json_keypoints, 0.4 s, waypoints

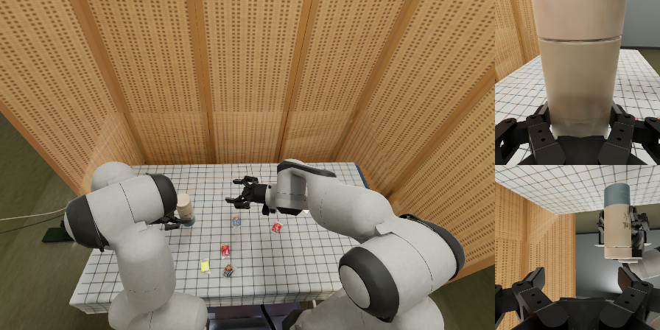R 433 81 287, 27 93 -26, -96 28 0, 85. L 394 271 164, 23 -94 -26, -97 -24 0, 60. Camera -113 37 1080, 65 -2 -76, 1 -100 3
{"right": {"points": [401.1, -30.5, 317.8, 483.5, 66.2, 286.6, 383.1, 95.4, 286.9]}, "left": {"points": [366.0, 383.5, 196.1, 354.9, 261.5, 164.4, 432.8, 280.7, 164.6]}}

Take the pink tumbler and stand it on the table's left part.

{"right": {"points": [400.3, -31.9, 319.8, 482.6, 64.9, 288.4, 382.2, 94.0, 288.7]}, "left": {"points": [335.9, 465.8, 152.8, 343.3, 348.4, 121.8, 382.5, 357.7, 121.9]}}
